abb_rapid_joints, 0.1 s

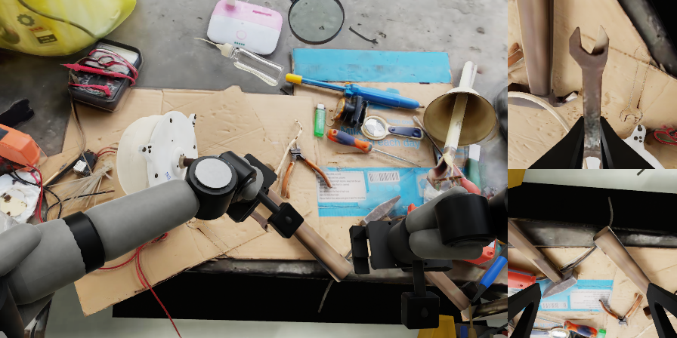R joints -21 82 -19 -142 -22 -47 -83, 312 -177 190, 2 0 -100, 1 100 0, 89. L joints -62 33 -76 -99 -21 16 -69, 439 35 111, 5 -3 -100, -73 68 -6, 12. Camera 165 77 844, 42 -8 -90, -6 -100 6
T_ROB_R: MoveAbsJ [-20.9,81.7,-19.0,-142.0,-21.8,-46.6,-83.5], vmax, fine, tool0;
T_ROB_R: g_MoveTo 89.3;
T_ROB_L: MoveAbsJ [-62.5,32.7,-76.0,-98.7,-21.3,15.6,-68.5], vmax, fine, tool0;
T_ROB_L: g_MoveTo 12.3;

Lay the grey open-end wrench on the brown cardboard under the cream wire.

T_ROB_L: MoveAbsJ [-61.4,31.1,-71.9,-96.0,-21.4,23.4,-63.4], vmax, fine, tool0;
T_ROB_L: g_MoveTo 0.0;
